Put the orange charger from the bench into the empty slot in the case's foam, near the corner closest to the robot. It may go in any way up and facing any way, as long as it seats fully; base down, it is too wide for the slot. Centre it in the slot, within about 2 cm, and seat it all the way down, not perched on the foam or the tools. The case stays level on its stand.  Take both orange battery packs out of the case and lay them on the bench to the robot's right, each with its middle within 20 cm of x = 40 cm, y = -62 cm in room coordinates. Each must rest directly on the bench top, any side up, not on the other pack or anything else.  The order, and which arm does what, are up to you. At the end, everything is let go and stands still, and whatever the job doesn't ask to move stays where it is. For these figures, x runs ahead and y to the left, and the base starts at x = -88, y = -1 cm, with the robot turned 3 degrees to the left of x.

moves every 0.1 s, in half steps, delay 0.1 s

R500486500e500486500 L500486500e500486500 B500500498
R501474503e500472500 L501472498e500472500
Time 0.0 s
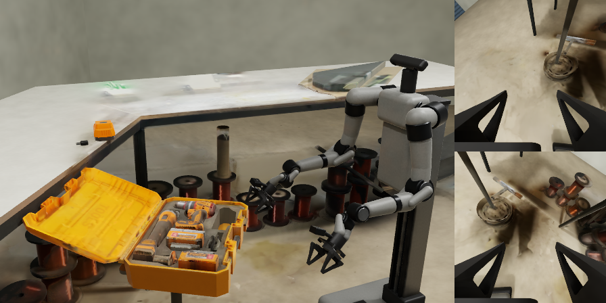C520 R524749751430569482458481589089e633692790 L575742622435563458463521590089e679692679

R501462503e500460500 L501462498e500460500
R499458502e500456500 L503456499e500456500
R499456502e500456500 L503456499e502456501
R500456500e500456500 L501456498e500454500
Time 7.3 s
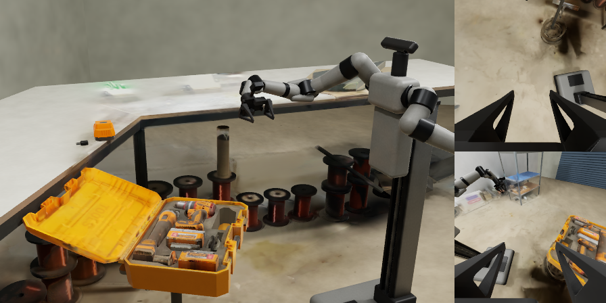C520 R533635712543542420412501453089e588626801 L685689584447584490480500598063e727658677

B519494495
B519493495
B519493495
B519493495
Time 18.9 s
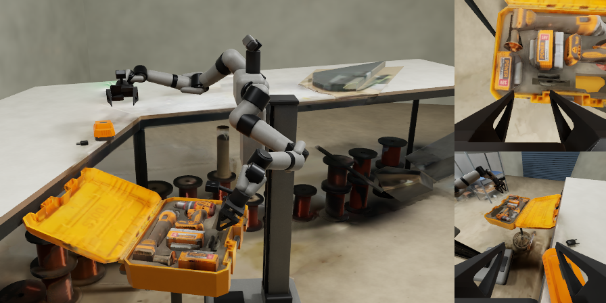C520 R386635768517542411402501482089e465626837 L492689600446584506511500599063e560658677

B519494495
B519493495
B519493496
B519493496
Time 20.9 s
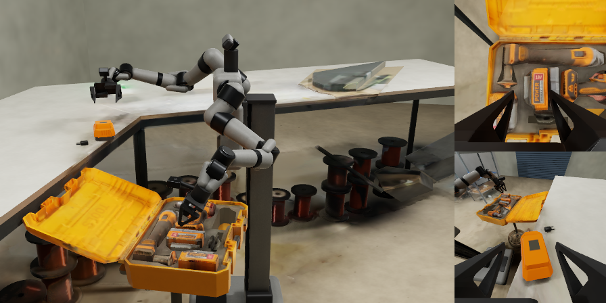C520 R364635781513542410401501486089e446626846 L463689608447584509515500599063e534658681

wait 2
R496514500504494502500 L500510508500502498500
R490530498506488502500 L500524514
R488546494510484502500 L499540522502504498500
R488550486512480502500e469472457 L503546524
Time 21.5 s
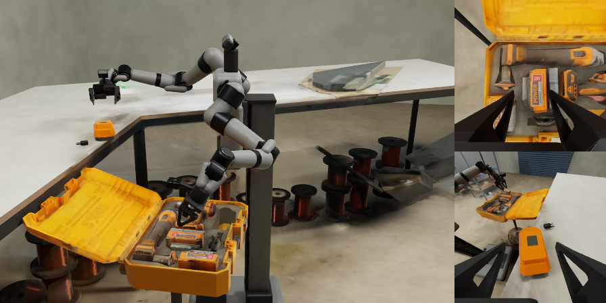C520 R362639783515545412401499483089e444625843 L462691610447584510517499599063e534659682

R490538488510484502500e471464461 L506538520e497524526
R490522492508488502500 L504530518e493524526
R496504494504492504500 L502514506
R500500492
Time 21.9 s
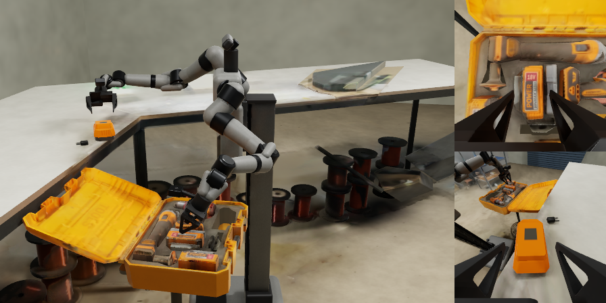C520 R360647781522551417403500474089e440622837 L463699613447584511517498599063e534662686

R502496498 L500496498
R502496498
R502496498
R502496498
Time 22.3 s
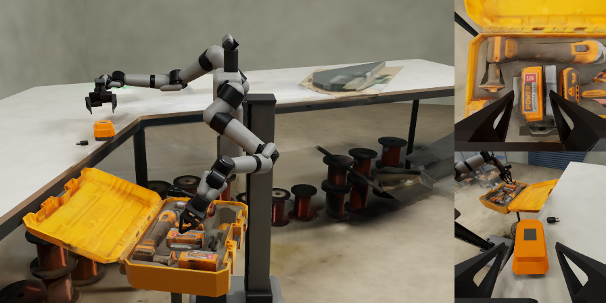C520 R360647781523551417404499473089e439621836 L462699614447584511517498598063e534663687

hold
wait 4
R502512494 L500516500
R502528488502500498500 L502536500498502500500
R504536484 L502542500500500500485
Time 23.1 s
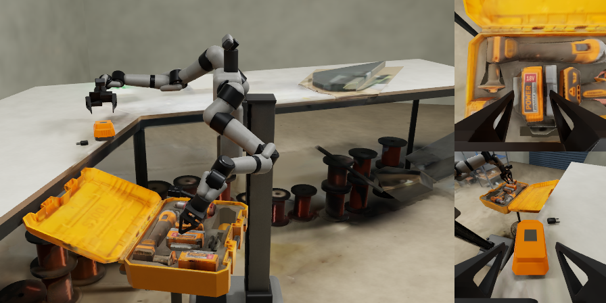C520 R361648781523551417404499472089e439622836 L462700614448585511519499598063e534663687

R504538482e498494494 L508536496502496500485
R504536488e498488496 L506526494500498500491e486514512
R500526494 L504524496e484516512
R494512498 L506520498
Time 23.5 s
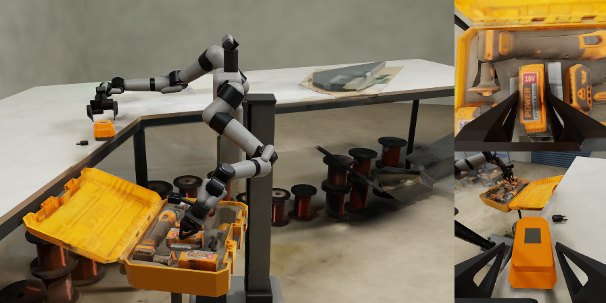C520 R362656777525552418404501471089e439622835 L462706614447584510520500598047e533665688

R496514496 L508516498
R498514496500502498460 L510514498502496498460
R498508496500502498460e498490498 L510512498502496498460
R500506498500502498460 L510512498502496498460
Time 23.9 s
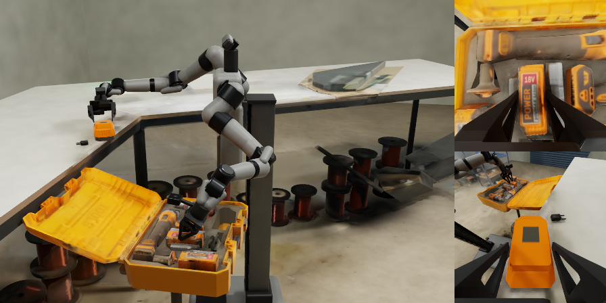C520 R361656777524551418404500472072e439622835 L461707614447584510520501598048e532666689

R500508502502502498460 L510512498
R500506500500502500460 L510512498
R500508500500502498460 L510512498
R500506500 L510512498
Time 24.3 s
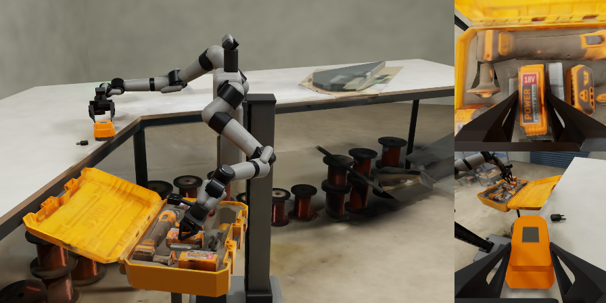C520 R361656777524551418404500472067e439621834 L461707614447584510520501598048e532666689

R500504500 L510512498
R500504500 L510512498
R500504500 L510512498
R500496502 L506506496
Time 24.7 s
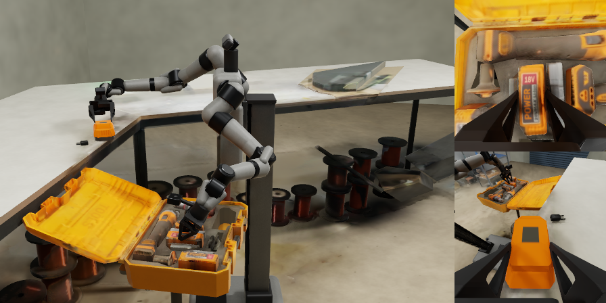C520 R361656777524551417404500472067e439621834 L461707614447584510520501598048e532666689

R500488502 L500500494
R500472500 L500490494
R500458500 L500482494
R502450502 L500474494
R498438500e500458506 L500466494
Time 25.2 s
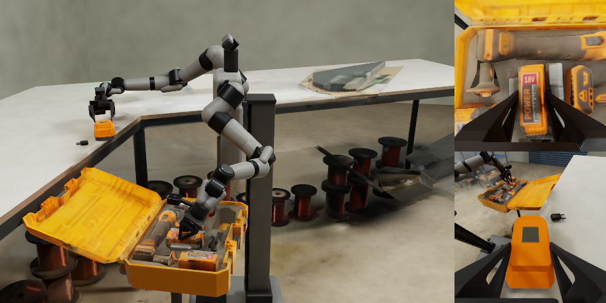C520 R362656777524552418404503473067e439620835 L461706614447584511518499598048e531666689

R498444496498498506490e498462502 L498468494
R494456498498498506490 L496474496
R494468500498498506490 L494482496
R498474498 L494484496
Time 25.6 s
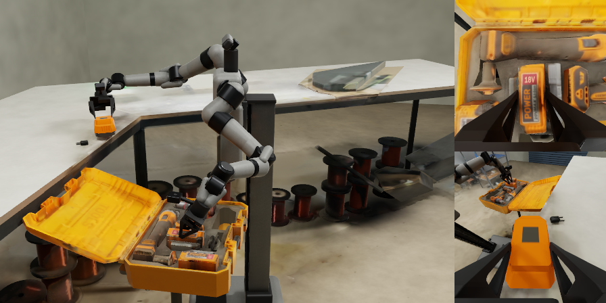C520 R362652778524552418404503474067e439616836 L462704614448585511518498598048e531666688

R498472496 L494484496
R498472496 L494484496
R498474498 L494486496
R498480498 L494488498
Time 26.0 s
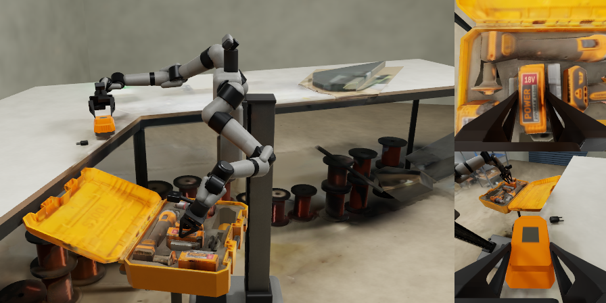C520 R362650778524553418404502473067e439616836 L462704614448585511518498598048e531666688

R500488498 L496490498
R500494500 L496492498
L496494498
L496494498
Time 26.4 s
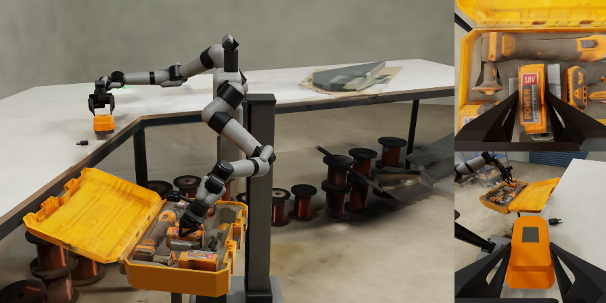C520 R362649777524552418404501473067e439615836 L462703614448585511518498598048e531665688

L496494498
L496494498
L498494498
L498494498
L498494498
L498494498
L498496498
L498496498
L498496498
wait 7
L500488498
L500478498
L500470498
L500470500
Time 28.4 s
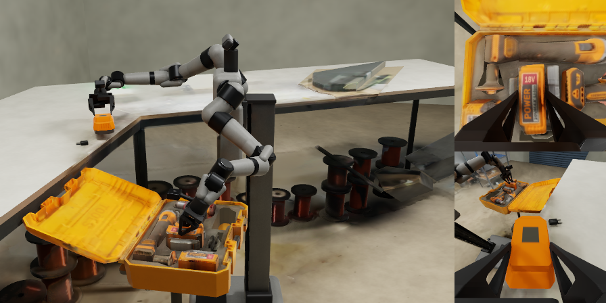C520 R361649777524552418404501473067e439615836 L461701613448585510517499598048e531665688

L502484502
L502502510
L506516514508502498490
L506516514508502498490
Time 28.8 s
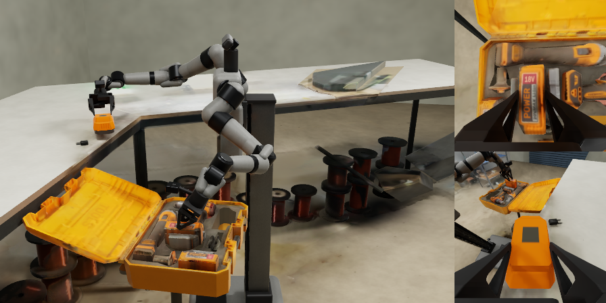C520 R361649777524552418404501473067e439615836 L460695612447584507518503598047e531664687

L506516514508502498490
L506516514508502498490
L506516512508502498490
L506512508
L506506504
L502502504
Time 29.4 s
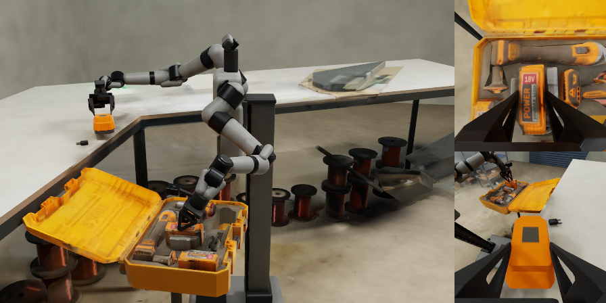C520 R361649777524552418404501473067e439615836 L461697613447584510518500598047e531664687

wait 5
R500506500498502500490 L500506502500498500490
R500514500 L500514502
R500524500 L500520502
R498532502 L500522502
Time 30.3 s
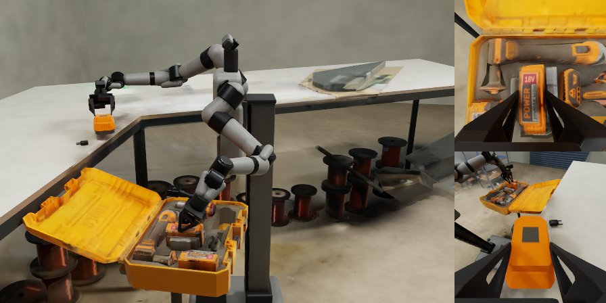C520 R362649777524551417404500472067e439616836 L461699613447584510518499598047e531665687

R496532504 L502526504
R496530502 L502528506
R498522498e496494492 L504526506
R498518498e496490492 L504526506
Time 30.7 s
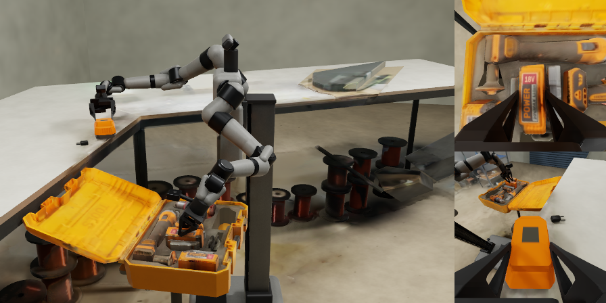C520 R362654778524551417404500473067e439618836 L461703613447584509517500599047e532666688

R498510498 L504520504
R496504498 L504514504
R496504498500500500523 L504510504502500498514
R498504496500500500523 L504510504502500498506
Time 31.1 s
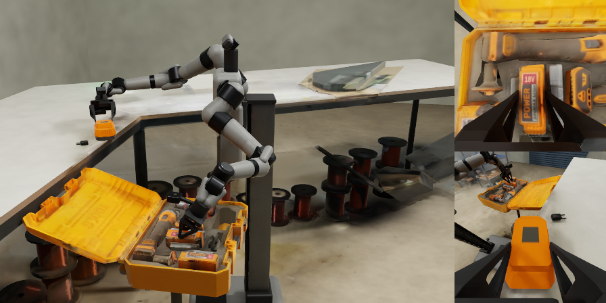C520 R362656778524551417404500473068e439617835 L461705613447584509517501599047e532666689

R498504498502502500521 L504510504502500498505
R500508502 L504504500
R500510502 L504502498
R502512504
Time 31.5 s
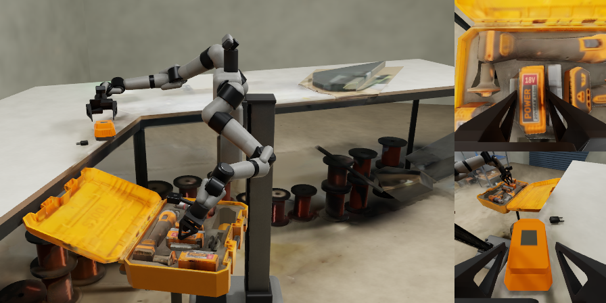C520 R361654776523550417404499472088e439617834 L461706614447584510518499598052e532666689

R502510502
R500506504
R500502504
R500506502 L504506498
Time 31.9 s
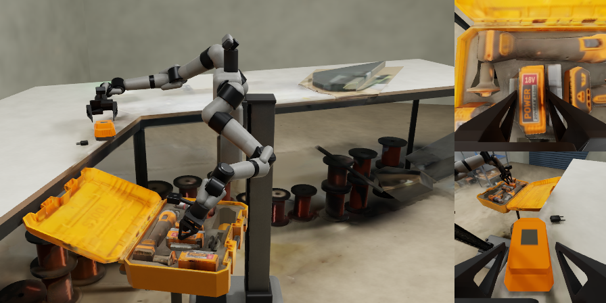C520 R362655776523551417404499473088e439617834 L461706614447584510517499598052e532666689

R500510502 L506512498
R500510502 L508514496
R500508500 L508510494
R500506498 L504504496
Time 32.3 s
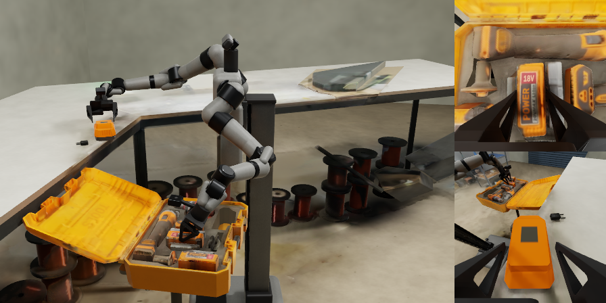C520 R361657778523551417404500474088e439617834 L462708615447584511518498598052e532667690

R500502496 L504502496
R502498494 L504502498
R502500496 L504502498
R500498496 L504502498
R500498496e498492494 L502502498
R502498496 L502500498
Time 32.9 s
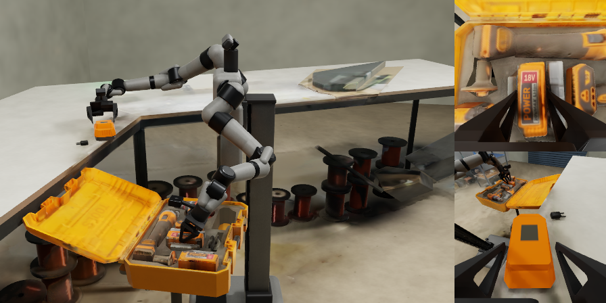C520 R361658778523551417404500474088e439617834 L462708614447584511518499598052e532667690

hold
R498490498
R498492500
R498494500
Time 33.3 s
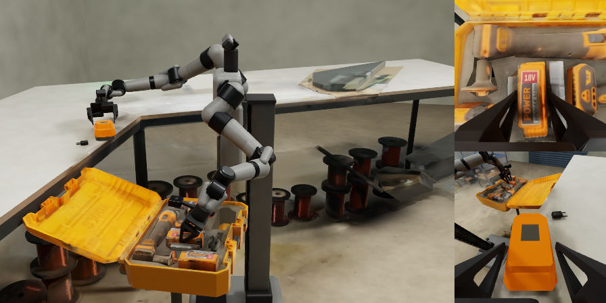C520 R362658777523551417404501473088e438617834 L462708614447584510518499598052e532667690

hold
hold
hold
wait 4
R502498498500500500460 L500498500500500500460
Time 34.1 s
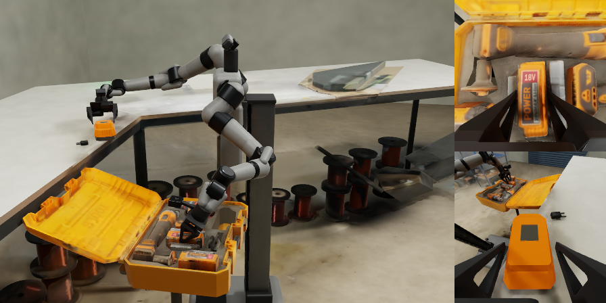C520 R361658777523551417404500474088e438617834 L462708614447584510518499598052e532667690

R502498498500500500460 L500500500500500500460
R500500500500500500460 L500500500500500500460
R500500500500500500460 L500500500500500500460
R500500502500500500460 L500500500500500500460
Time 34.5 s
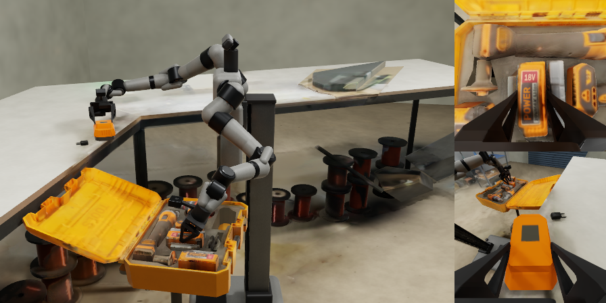C520 R362658777523551417404500473070e438617834 L462708614447584510518499598048e532667690

R500498500500500500460
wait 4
R500492502 L498492498
R500482502 L496486498
R500468500 L496478498
R500454500 L496468498
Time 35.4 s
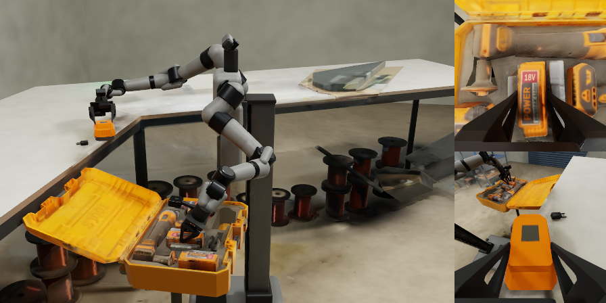C520 R362658777523551417404501474070e439616834 L462708614447584510518499598048e532667690

R498442496 L496460498
R498442496 L494452500
R498460498 L490458502
R500476498 L490468502
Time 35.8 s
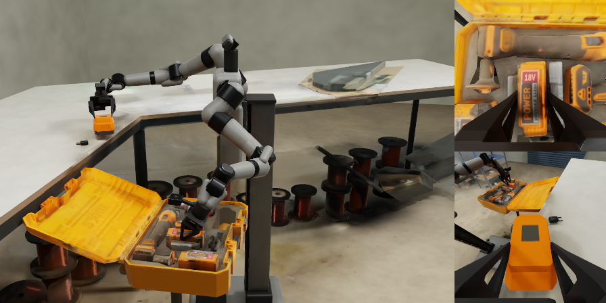C520 R361651778522552417403500474070e439613835 L462706614448585510516498599048e531666689

R502488498 L490476502
R502488498 L490476502
R500486498 L490476502
R500486498 L490480502
